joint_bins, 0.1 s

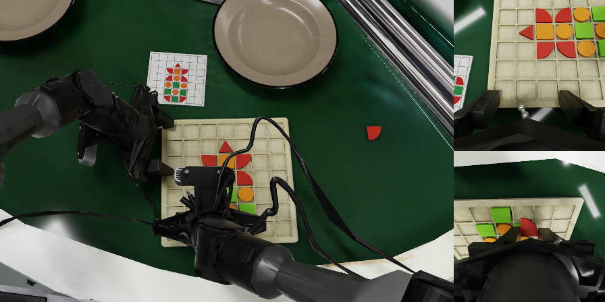R joints 66 106 -57 -30 36 81, 204 13 36, 38 10 -92, -16 99 4, 24. L joints -16 110 -57 -47 39 -79, 319 99 21, 10 -50 -86, -99 -16 -2, 75. Camera -7 -1 865, 37 0 -93, 12 -99 5

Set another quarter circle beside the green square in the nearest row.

128 130 129 125 127 130 34 128 128 128 128 128 128 230
